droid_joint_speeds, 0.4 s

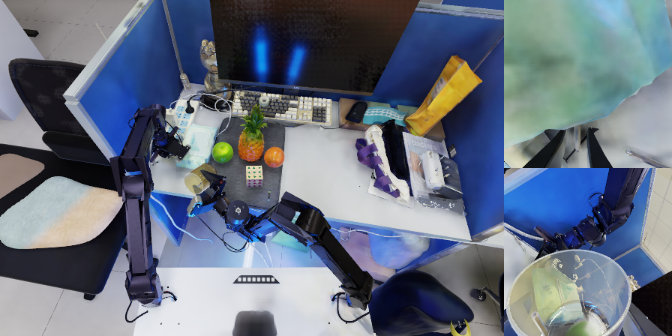R joints 61 136 67 80 16 -67, 334 181 125, 71 68 17, 23 -45 86, 76. L joints 3 143 131 -68 2 123, 523 339 14, 12 -4 -99, -87 48 -13, 19. Camera -116 19 902, 54 -1 -84, 0 -100 1

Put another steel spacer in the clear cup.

[0.00, 0.00, 0.00, 0.00, 0.00, 0.00, 0.60, 0.00, -0.02, -0.04, 0.03, 0.01, 0.00, 1.00]
